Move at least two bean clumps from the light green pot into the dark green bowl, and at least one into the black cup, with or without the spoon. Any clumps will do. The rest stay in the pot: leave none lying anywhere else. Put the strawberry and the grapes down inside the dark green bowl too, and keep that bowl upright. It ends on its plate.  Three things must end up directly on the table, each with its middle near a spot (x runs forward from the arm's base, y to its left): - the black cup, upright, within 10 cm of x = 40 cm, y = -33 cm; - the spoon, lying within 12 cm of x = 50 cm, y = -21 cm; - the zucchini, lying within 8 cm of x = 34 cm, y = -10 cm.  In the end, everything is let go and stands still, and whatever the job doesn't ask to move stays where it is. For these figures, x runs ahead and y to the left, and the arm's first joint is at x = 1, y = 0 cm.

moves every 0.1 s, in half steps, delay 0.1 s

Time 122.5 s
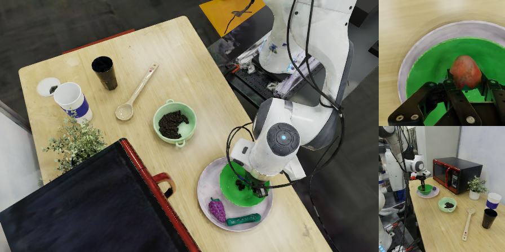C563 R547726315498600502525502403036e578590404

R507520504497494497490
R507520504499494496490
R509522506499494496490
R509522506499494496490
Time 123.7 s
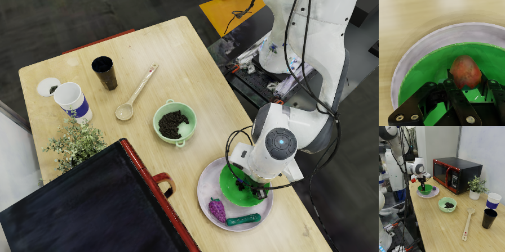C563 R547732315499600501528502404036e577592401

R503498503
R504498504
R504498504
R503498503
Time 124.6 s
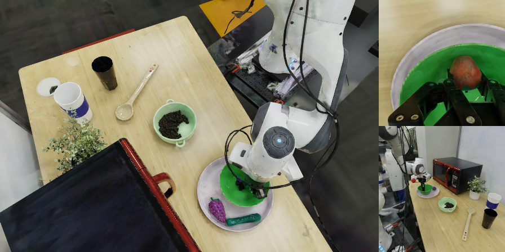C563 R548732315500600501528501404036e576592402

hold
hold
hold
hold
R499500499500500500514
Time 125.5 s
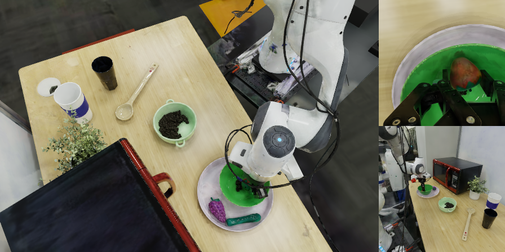C563 R548731315500600501528501404049e577592402

hold
hold
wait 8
R500478500500500500521
R500456500500500500521
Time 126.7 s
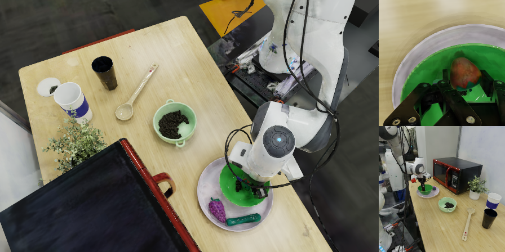C563 R548731315500600501528501404052e577591403

R500428500503492500519
R501408504507486499509
R500402506511472497500
R497404506516462498500
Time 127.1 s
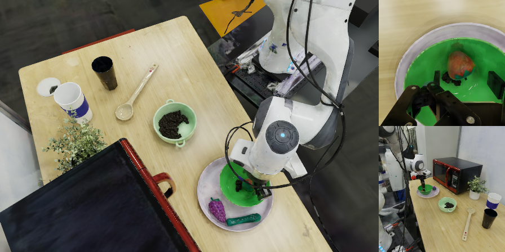C563 R548720314501600501534501406071e578588406

R482424493518456498500
R467444479521454498500
R450472462521452498500
R440494450523452500500
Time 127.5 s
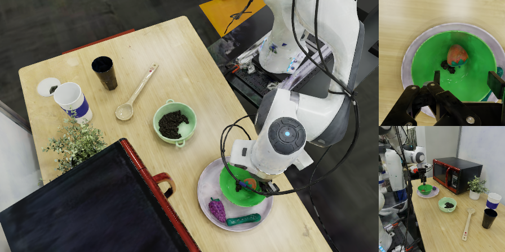C563 R545708312503600508554505416071e577588408

R434514439521450501500
R433524434523450503500
R433528431524450501500
R433526431524452501500
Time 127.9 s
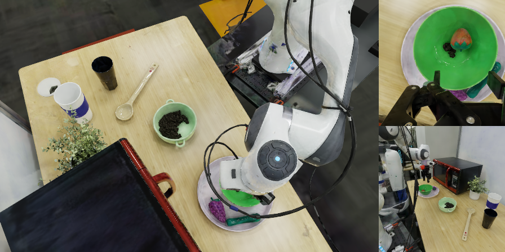C563 R537707305501599516574510433071e573594400

R447522445518466501500
R450522451517470503500
R454522458516472504500
R457520461516472504500
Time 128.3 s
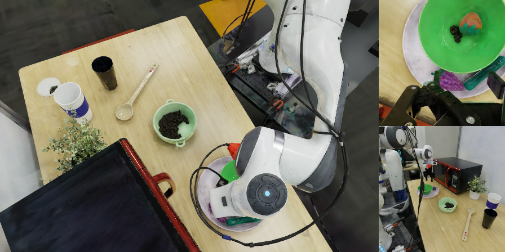C563 R532709299500598522584512446071e570603392

R464518468513478504500
R466518472511482506500
R469516478511484506500
R470516479511486506500
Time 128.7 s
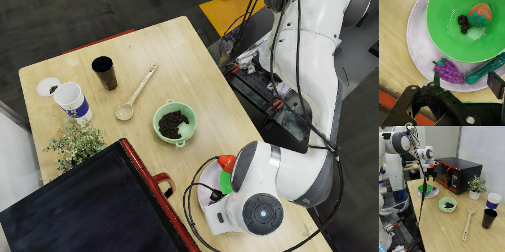C563 R528711295498597525589513457071e568610386

R473516482510486504500
R473516482509486506500
R474516483509488506500
R477514486509490506500
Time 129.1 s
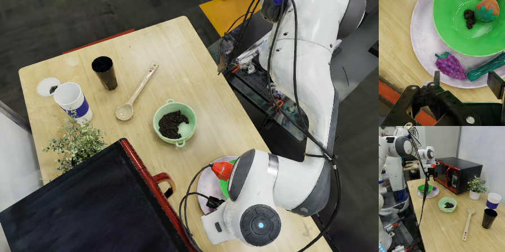C563 R526712292496596527592514465071e567615383

R482512490509494506500
R483510495507496507500
R486508497507498507500
R487506499506498506500
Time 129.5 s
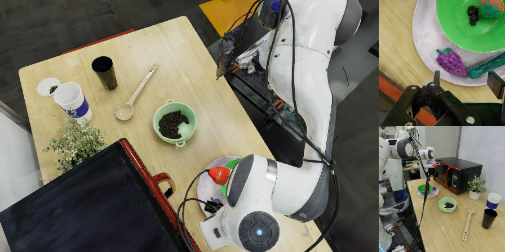C563 R525713291496596528593514467071e566617382

R489506500506498506500
R487506502506500506500
R490508502506500506500
R494506500
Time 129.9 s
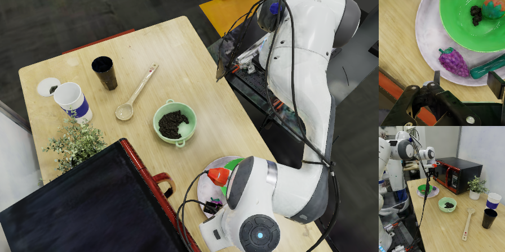C563 R523713291494595530594516469071e566619381

R499504499
hold
hold
hold
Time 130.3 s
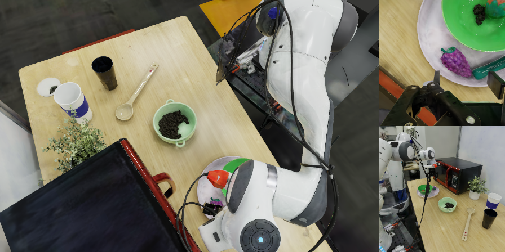C563 R523714291493595531593517469071e566621380

hold
hold
hold
R499504507493502499500
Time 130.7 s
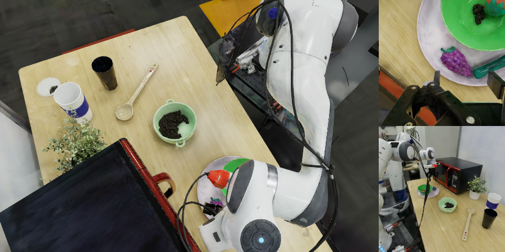C563 R523714290493595531593518468071e566620381

R496510513489502497500
R495514517483502497500
R499516524480504495500
R503536531483502495500
R509552537489502494500
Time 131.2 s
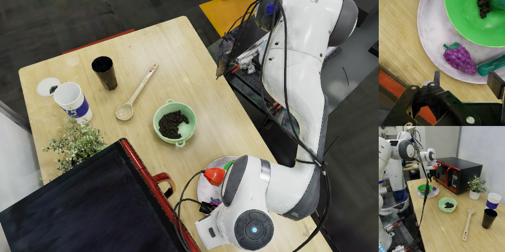C563 R520717291492597525593516466071e565618382

R512550534491502494500
R514552528494502494500
R513544524494502494500
R510540518493502496500
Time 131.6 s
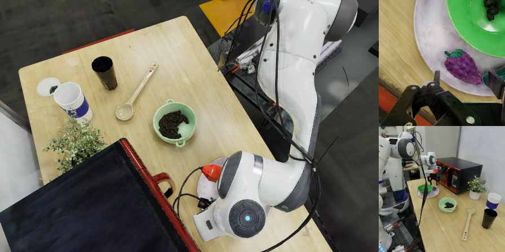C563 R520726295493597523593515466071e564616384

R507536515493504496500
R504530513494504497500
R504526510494504497500
R503524508494502497500
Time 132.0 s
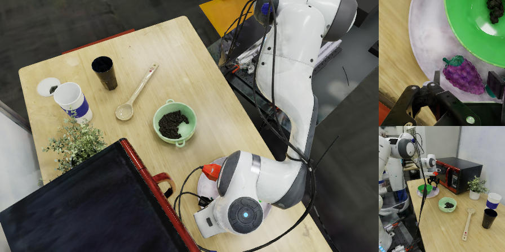C563 R521730296493597523593514466071e564616384

R503524506494502497500
R501526507494502497500
R500526506494502497500
R500522506494502497500
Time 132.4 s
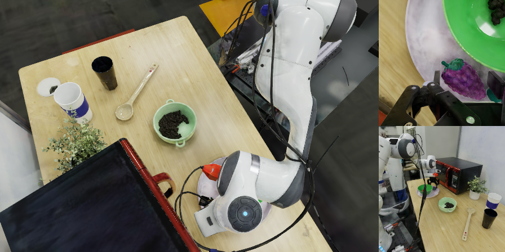C563 R521733297494597523593514466071e563616384

R499516504494502497500
R500510503494502497500
R499508501494502497500
R499506501494502497500
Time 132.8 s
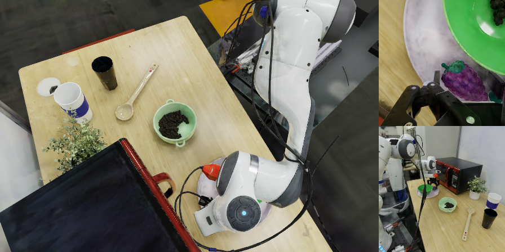C563 R521734297494597522593514466071e563616384

R500506503
R501506504
R501502504
R501496504
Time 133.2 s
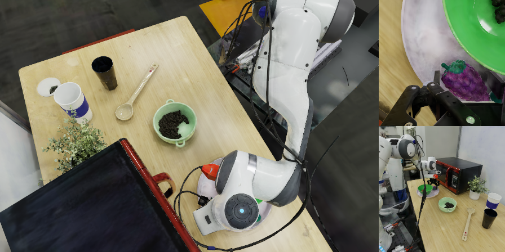C563 R521736297495598520593512464071e563616384

R501494504
R500492503
R500492503
R500494503
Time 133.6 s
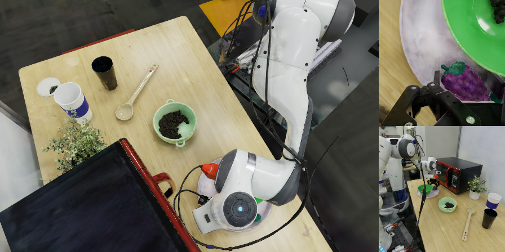C563 R521735297495598520592512464071e563616384

hold
hold
hold
hold
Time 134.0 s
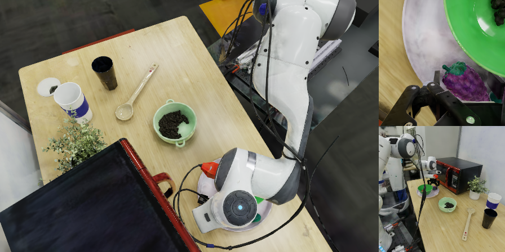C563 R521735298495598520593512465071e563615385

hold
hold
hold
hold
hold
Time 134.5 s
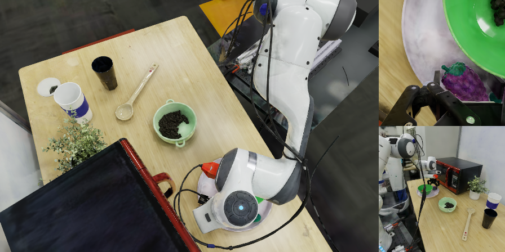C563 R521735298495598520593512465071e563615384

hold
R499502499500500500460
R500502497500500500460
R500502497500500500460
R500502497500500500460
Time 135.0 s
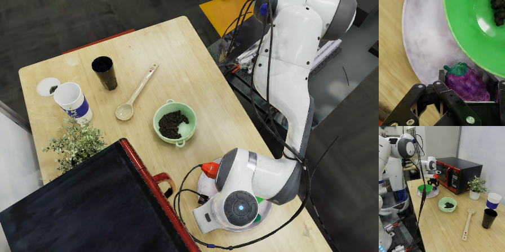C563 R521735298495598520593512465059e563615384

R500502497500500500460
R500502497500500500460
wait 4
R500482494
R500460489
R494426477
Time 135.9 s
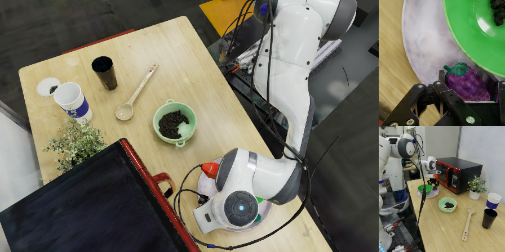C563 R521734297495598519593512465059e563615385

R491398472
R491370480
R494356489
R497394500
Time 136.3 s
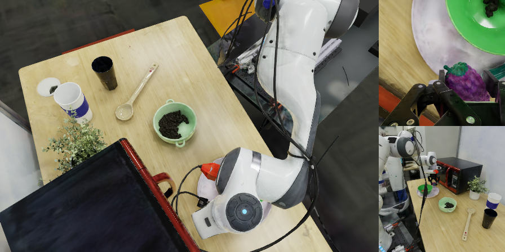C563 R520721293494598519593512465059e564614385

R501436507
R503476511
R502496513
R502500513
